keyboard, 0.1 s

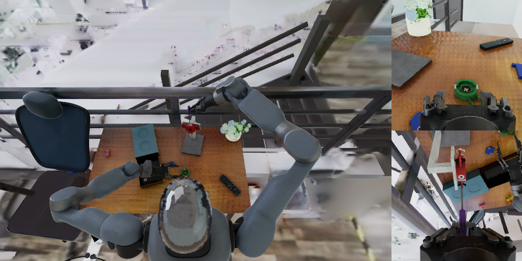R -40 851 685, -71 68 18, -26 -2 -96, 13. L -120 1231 506, 85 50 18, 21 0 -98, 65. Camera 1268, -1 84 55, 100 1 0

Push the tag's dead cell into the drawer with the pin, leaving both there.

R> x13 L> f2 s3
